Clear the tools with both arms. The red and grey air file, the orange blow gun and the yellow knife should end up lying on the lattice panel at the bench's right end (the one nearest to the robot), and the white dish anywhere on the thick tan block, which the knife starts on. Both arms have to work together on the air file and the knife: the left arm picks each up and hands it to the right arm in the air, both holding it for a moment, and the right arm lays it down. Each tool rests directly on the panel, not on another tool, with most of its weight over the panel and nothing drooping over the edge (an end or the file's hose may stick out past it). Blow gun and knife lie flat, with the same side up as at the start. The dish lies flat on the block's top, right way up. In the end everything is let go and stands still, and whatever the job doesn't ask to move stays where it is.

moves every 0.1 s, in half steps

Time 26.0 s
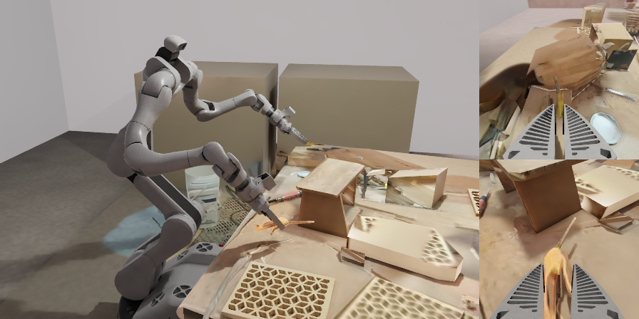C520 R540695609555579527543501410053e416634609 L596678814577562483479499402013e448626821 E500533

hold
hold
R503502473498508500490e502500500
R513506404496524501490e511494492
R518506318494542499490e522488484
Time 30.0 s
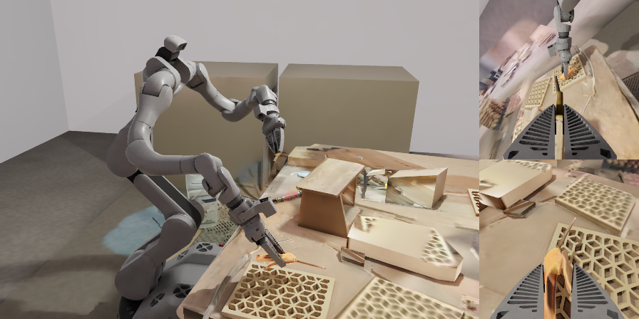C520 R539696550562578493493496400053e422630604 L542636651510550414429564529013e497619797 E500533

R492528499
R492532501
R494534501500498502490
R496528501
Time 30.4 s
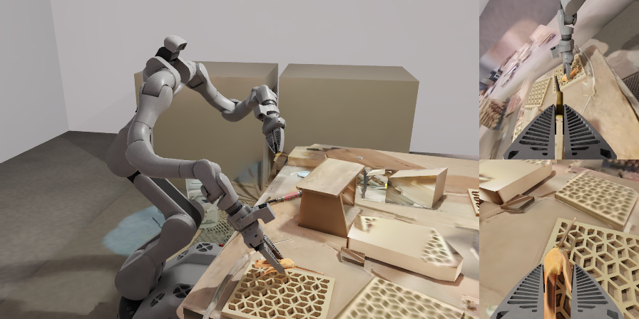C520 R538701549562578493493497400053e421631605 L542636651510550414429564529013e497619797 E500533

R500522502
R504520501
R502518502
R502514502
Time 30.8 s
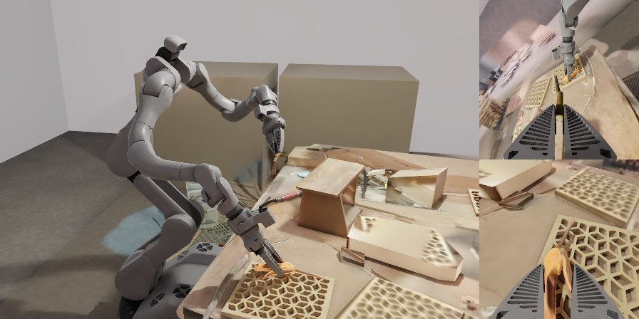C520 R538704549562578493494497400053e422631605 L542636651510550414429565529013e497619797 E500533

R500510502500500502522
R500506502500500502522
R500504502500500502521
R496506501
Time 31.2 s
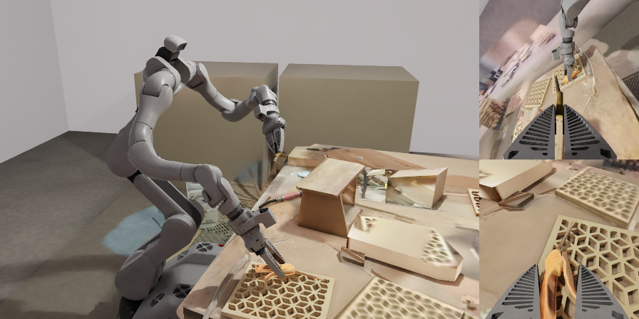C520 R539704549562578494494497400073e423632605 L542636651510550414429565529013e497619797 E500533

R496506501
R496504501
hold
R496488501
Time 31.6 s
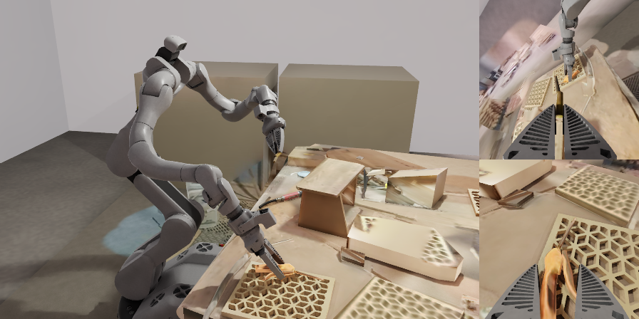C520 R538705549561579494494497400074e422631605 L542636651510550414429565529013e497619797 E500533

R492472503
R492450512496494499500
R490438522496488499500
R493444540491478497500
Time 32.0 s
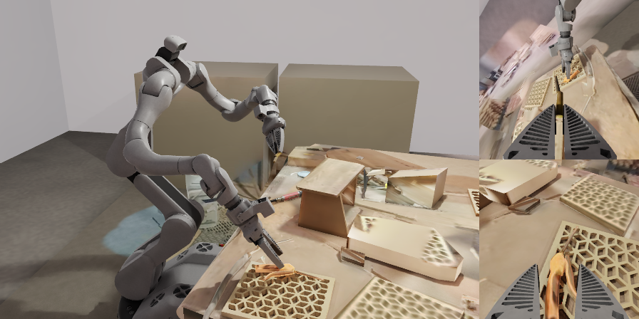C520 R537696552562578495498495400074e419629603 L542636651510550414429565529013e497619797 E500533

R497452551487470498500
R499456563483464497500
R501454563483464495500
R502458569482462493500
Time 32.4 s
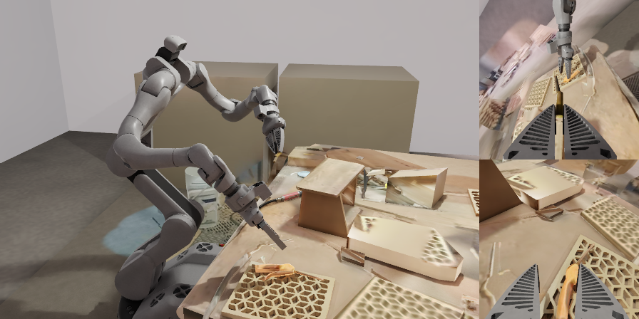C520 R537686565565576502522483404074e410625601 L542636651510550414429565529013e497619797 E500533

R502456567482462493500
R502456569484462493500
R502458569486462492500
R502458569486462490476
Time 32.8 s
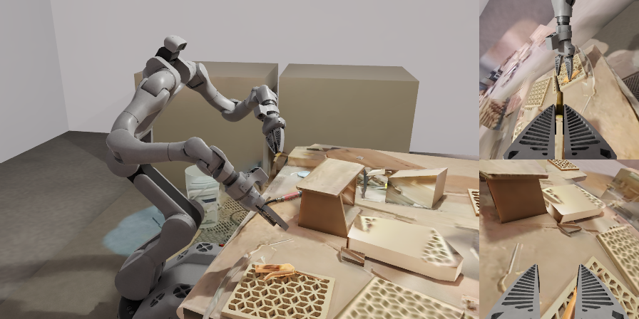C520 R538677578567573511545472415068e403621599 L542636651510550414429565529013e497619797 E500533

R504456568486462488476
R504456568488462488489
R504456568488462488500
R504454566487460486500
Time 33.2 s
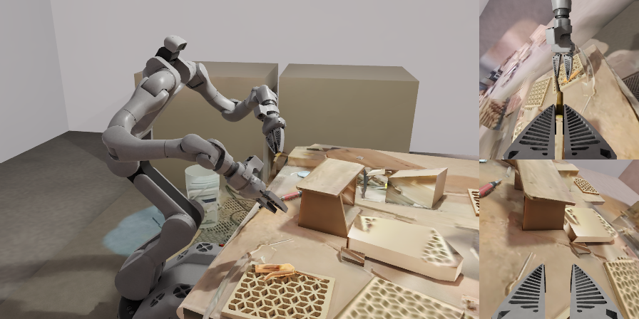C520 R539669591569569523563460433049e400618598 L542636651510550414429565529013e497619797 E500533

R504452568489460486500
R503452564491462485500
R505452564491464485500
R505452562493462483500
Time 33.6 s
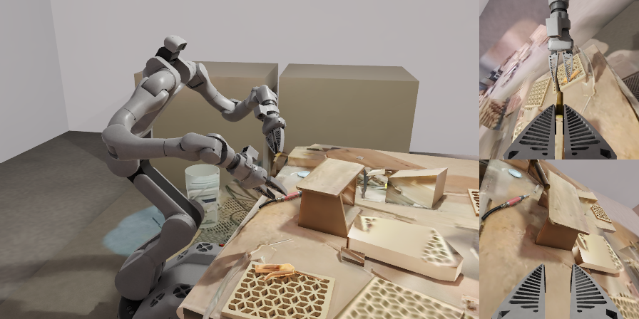C520 R539660604567564537573450454049e401617597 L542636651510550414429565529013e497619797 E500533

R507450564493462483500
R506452566495462483500
R508448566495462483500
R505448562497466484500
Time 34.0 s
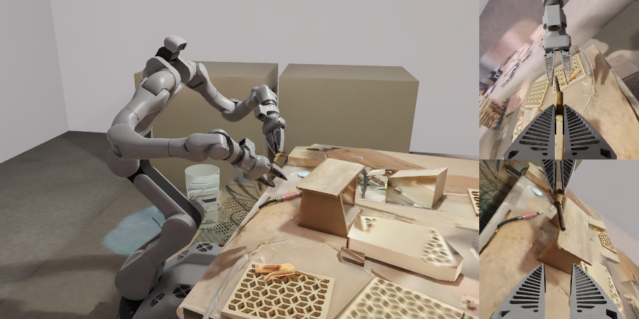C520 R540652617562559552577441475049e405615595 L542636651510550414429565529013e497619797 E500533

R503448562497472484500
R497450562498482490500
R489452565499490494500e488482492
R486456557e481482495
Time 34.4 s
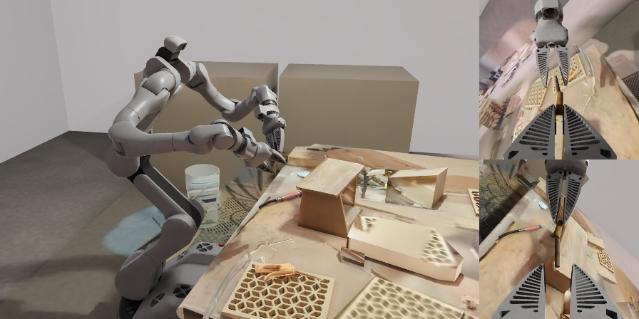C520 R539643628560556558575435485049e407613593 L542636651510550414429565529013e497619797 E500533

R482468556
R487474543
R491480530
R496488513
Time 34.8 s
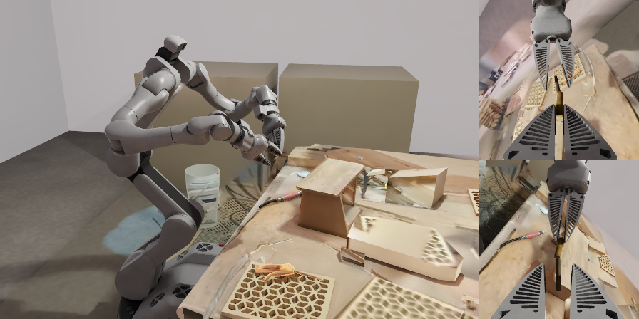C520 R537639635559556558575436485049e404612594 L542636651510550414429565529013e497619797 E500533

R499494504
R502494500
R502494500
R502494500
R502494500
R502496500
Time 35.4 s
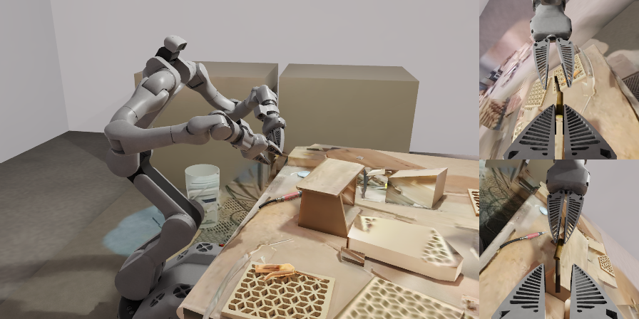C520 R537638636559556558575436485049e404612594 L542636651510550414429565529013e497619797 E500533

hold
hold
R500498500502500500460
R500498500500500500460
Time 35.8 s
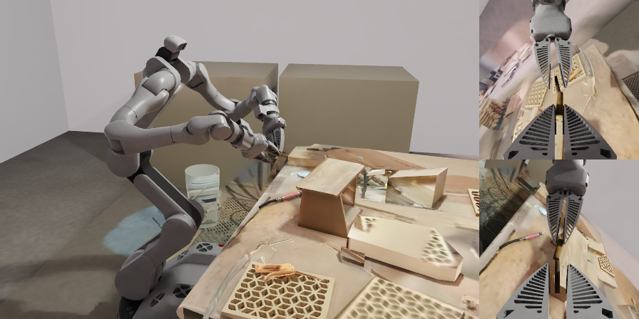C520 R537638636559556558575436485023e404612594 L542636651511550414430565529013e497619797 E500533

R500500500500500500468
R500500500500500500487
R500500500500500500487
R500500500500500500487
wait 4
L498500500500500500524
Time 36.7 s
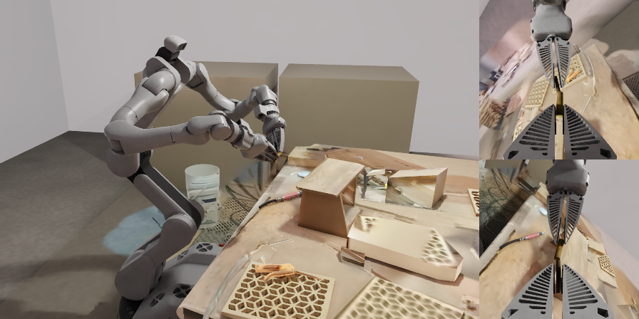C520 R537638636559556558575436484013e404612594 L542636651511550414430565529014e497619797 E500533

L500500500500500500524
L500500500500500500521
hold
hold
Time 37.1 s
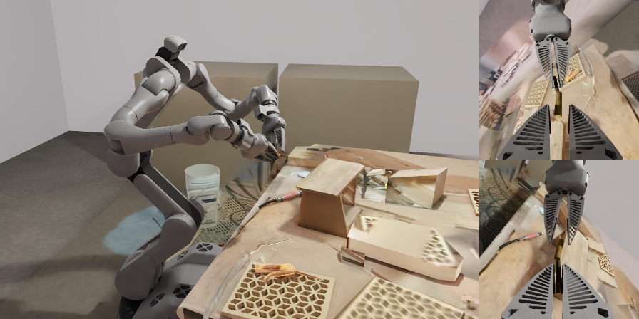C520 R537638636559556558575436484013e404612594 L542636651510551414429564530035e497619797 E500533

hold
hold
L491486508500500498540
L483472517500500498540
L476462527500498500540
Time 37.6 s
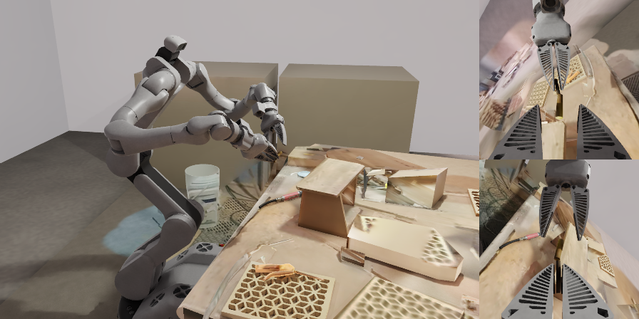C520 R537638636559556558575436484013e404612594 L540633653511550414430565529076e496618799 E500533

L472460527500500502540
L481476518500500500539e500480522
L493494507500500500523e503482516
L501500504500500500509
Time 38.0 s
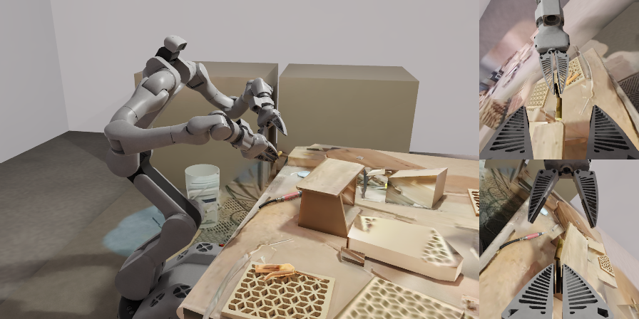C520 R537638636559556558575436484013e404612594 L537629656511550414430565529118e496616802 E500533

hold
hold
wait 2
R512498488504506501490e502500500
R543494448519524503490e504506501
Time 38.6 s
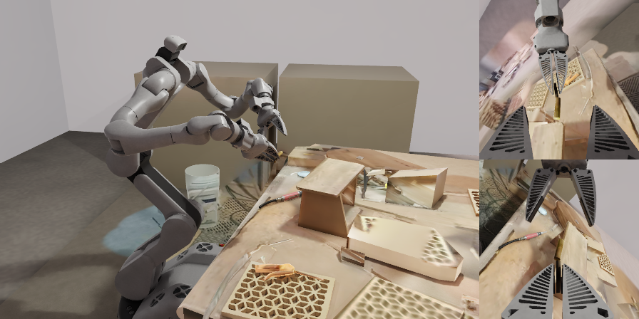C520 R539637634561554558575437480013e404613594 L537629656511550414430565529119e496616802 E500533

R581498386535550504490e507512505
R602520317548572508490e510518508
R594556254555588515490e514522510
R562602209554600521490e518524511
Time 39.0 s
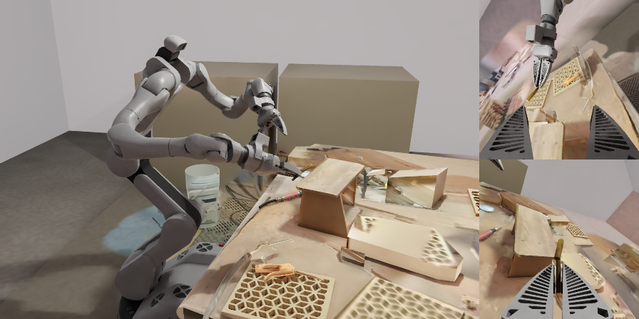C520 R557644595583543536553458427013e406616595 L537629656511550414430565529119e496616803 E500533

R513650195552604527490e519526513
R490608319530562519490e512516508
R457622337528558521490e514514508
R420666315534572529490e516518509
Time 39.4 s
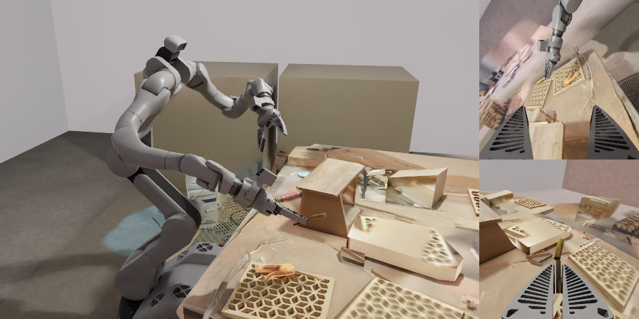C520 R553669553586552502511486402013e409619597 L537629656511550414430565529119e496616803 E500533

R382700318535576536490e516520509
R389656380526556530490e514514508
R424598436516532520490e509508505
R468542477506512509490e505504503
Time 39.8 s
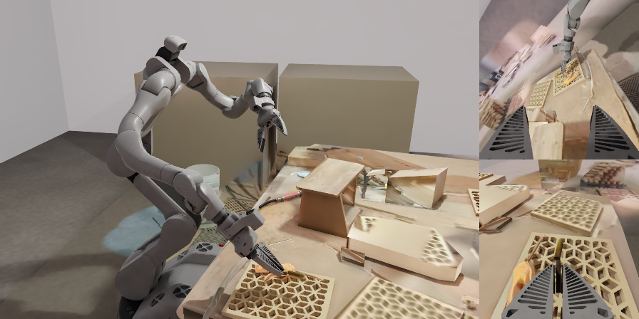C520 R536695531573567484479501402013e411622598 L537629656511550414430565529119e496616803 E500533

R493512497
R498506502
R498506502
R498506500
R498506500
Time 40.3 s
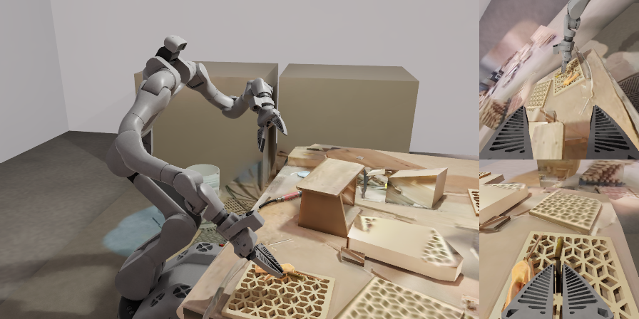C520 R535696531572567484478501402013e412622598 L537629656511550414430565529119e496616803 E500533

R498506500
R498504500
hold
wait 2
L499506496e506498497
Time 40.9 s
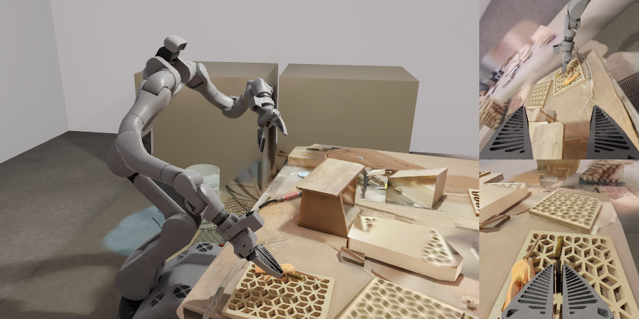C520 R535696531572567484478500402013e412622598 L537629656511550414430565529119e496616803 E500533

L498520490506504499500e513492492
L495546485510512500500e526482485
L499564482516516499500e537472479
L501584486520520500500e544462474
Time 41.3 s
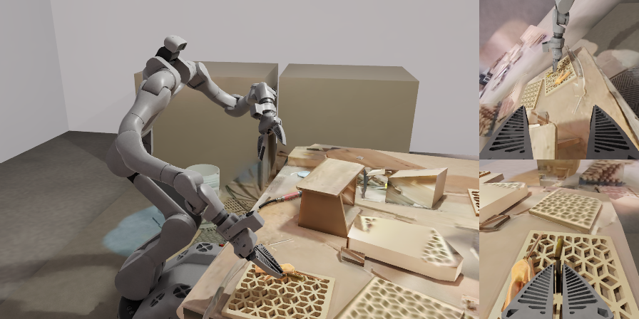C520 R535696531572567484478500402013e412622598 L536640653503557418432562540119e501611799 E500533

L509598494524522500500e550452471
L518612511528522499500e551444469
L530620533532520496500e549436469
L547622559533520494500e547432469
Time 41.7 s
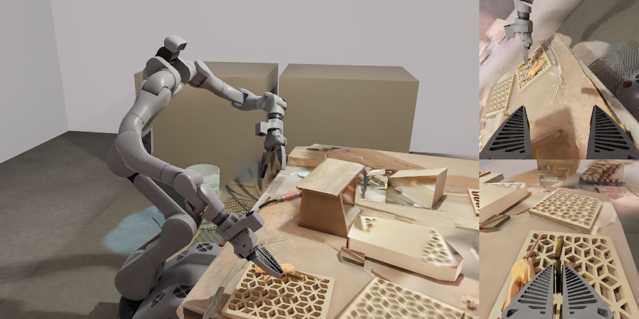C520 R535696531572567484478500402013e412622598 L537665656491573432440551562119e511601793 E500533

L564618586535516494500e544426472
L581606612537512493500e538424473
L594588632537508493500e532424476
L603568644535506492500e527428479
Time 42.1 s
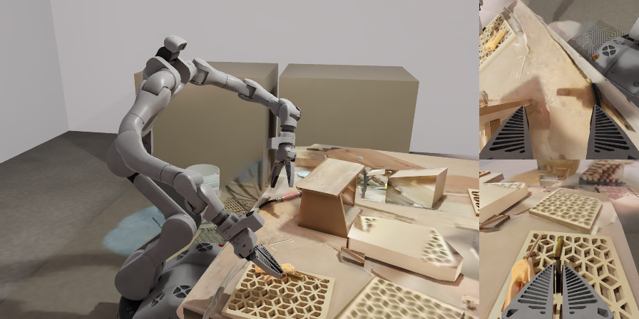C520 R535696531572567484478500402013e412622598 L549686676488586451447536577119e517589789 E500533

L601546647531504490500e520434484
L594526640527502491500e514442487
L581512626523500492500e510450490
L562502599517498495500e507462493
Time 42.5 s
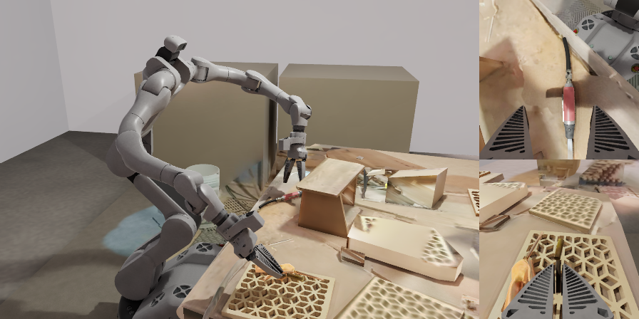C520 R535696531572567484478500402013e412622598 L567695706492595470450522584119e520578786 E500533

L539494560511498496500e504478497
L517496525e502490498
L502502510
L499504506
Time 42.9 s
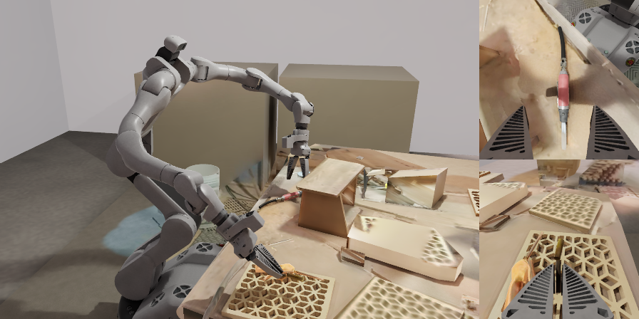C520 R535696531572567484478500402013e412622598 L571694711493596473449520584119e521575786 E500533

L499504504
L499504504
L499504504
L499504504
L501504504
L500502502
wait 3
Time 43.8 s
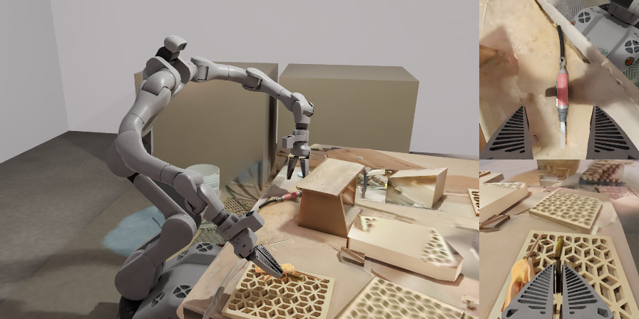C520 R535696531572567484478500402013e412622598 L571694711493596474449520584119e521575785 E500533

R498508500 L498512498500500500460
R496516501 L498524498500500500460
R496518501 L497530496498500500460
R502514500 L497530496498500500477
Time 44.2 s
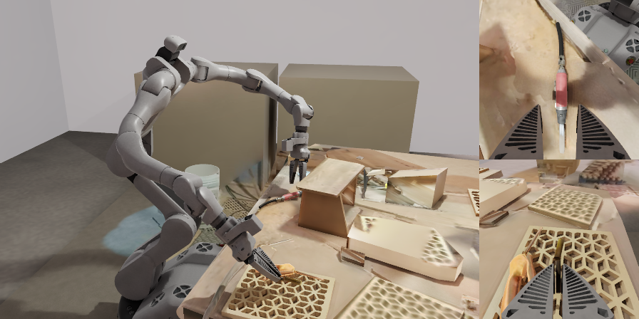C520 R534700531571568484478500402013e411623599 L571698711493596474449519584061e521577784 E500533

R504512499 L497532496500500500485
R504510499 L497532494e504506479
R504504499 L497520494e505500483
R506506501 L504512489
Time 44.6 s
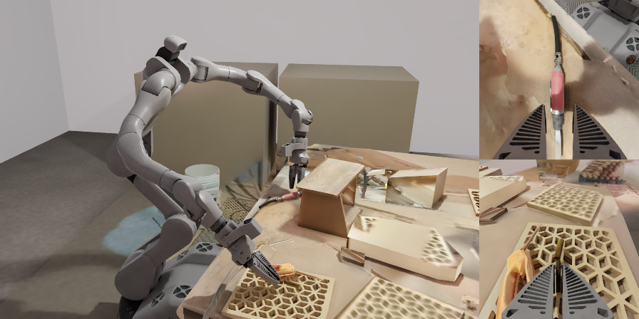C520 R533703531571568484478500403013e412624600 L570704711494597475450519584051e522579781 E500533

R508510499 L504518489
R508508499 L497522492
R510504498 L497522494
R510506500 L499524496
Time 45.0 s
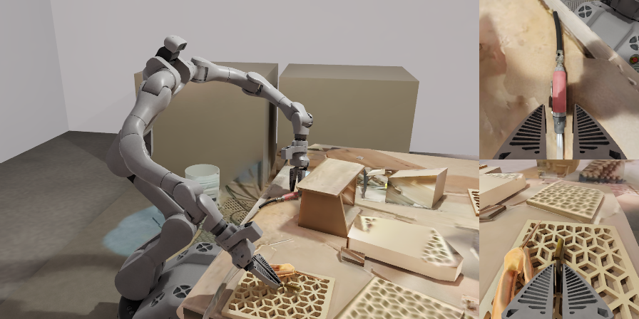C520 R534706531571568484478500402013e413625600 L570708710494596474449519584051e522580779 E500533

R510504498 L499520496
R510500498 L497514496
R508496499501500496523 L499508496498500500460
R506494501501500496523 L500504498498500500460
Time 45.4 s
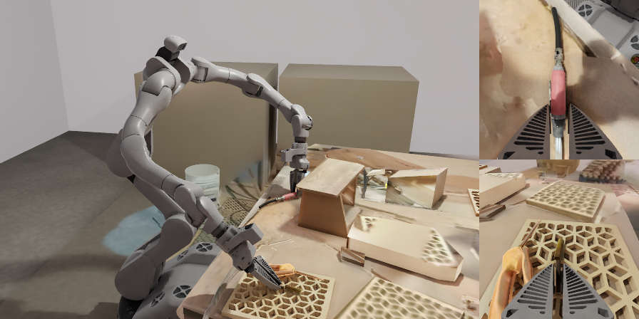C520 R534707531572568484478501403023e414626601 L570710710493596474449519584030e522582778 E500533

R506494499500500498521 L500502498498500500477
R504494499500500498505 L500500498498500500485
R504494499 L500500498500500500485
R504496499 L499500496500500500485
R504496497
R498478498 L500482498
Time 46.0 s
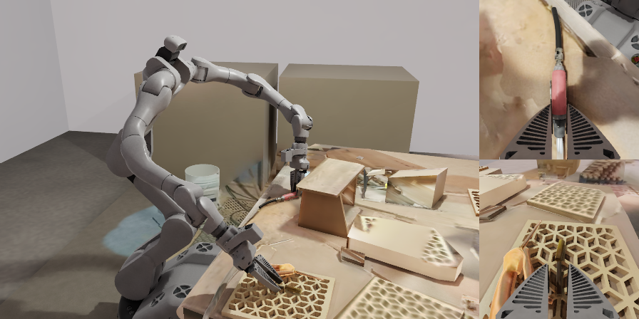C520 R535706531573567484478501403035e414626601 L570710710493596474450519584026e522582778 E500533

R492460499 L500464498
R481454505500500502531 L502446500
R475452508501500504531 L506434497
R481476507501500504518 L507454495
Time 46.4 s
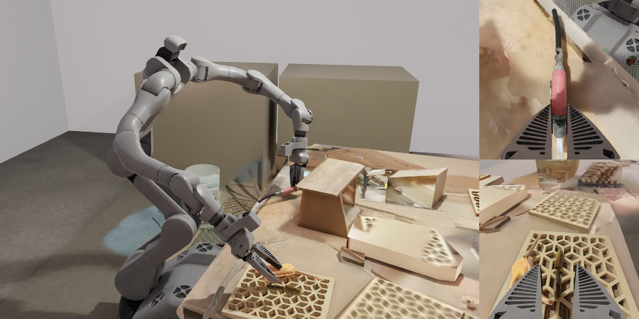C520 R533695531573566484477501403064e409622599 L569702710493596474450519584017e522578782 E500533

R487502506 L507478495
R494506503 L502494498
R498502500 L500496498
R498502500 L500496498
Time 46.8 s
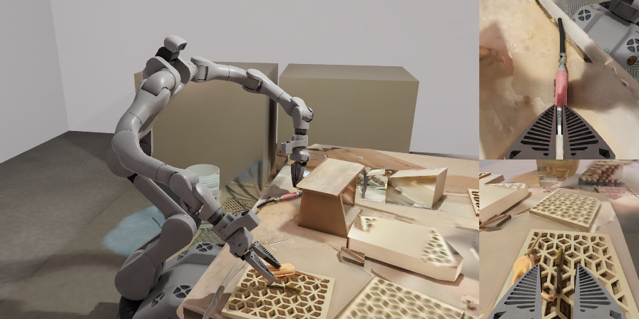C520 R532696532573567484477501403065e408622599 L570701710493596474450519584008e522577782 E500533

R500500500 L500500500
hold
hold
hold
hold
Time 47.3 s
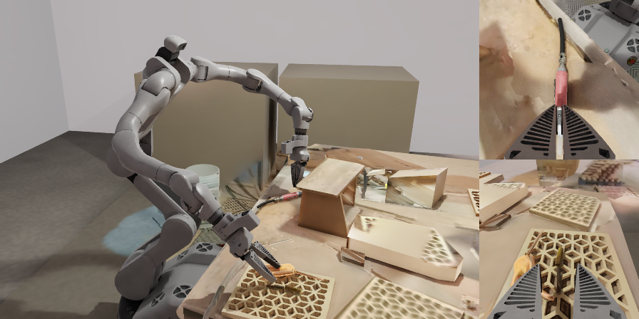C520 R532696532572567484477501403065e408622599 L570700710493596474450519584008e521577782 E500533

L498502498500502500540
L495502495500504500540
L495504495500504500530
L495504495500504500511
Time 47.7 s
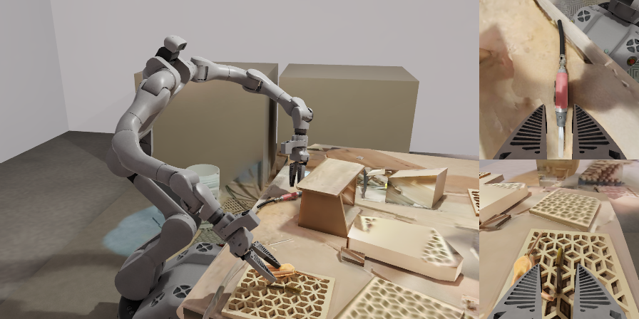C520 R532696532572567484477501403065e408622599 L569701709493596474451519585051e522577782 E500533

L497516496500502500505
L500528498
L498534500
L496536499
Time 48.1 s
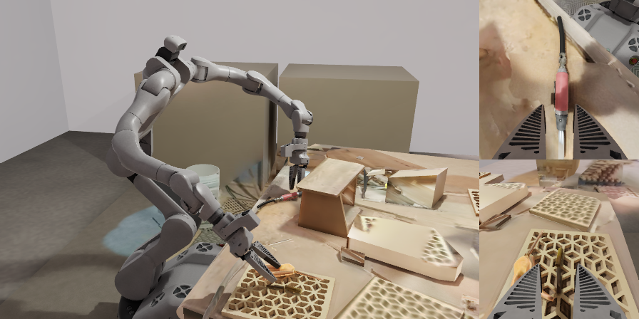C520 R532695532572567484477501403065e408622599 L569705709493596473451520585054e522579780 E500533

L496524501
L496520501
L500522500
L498524500
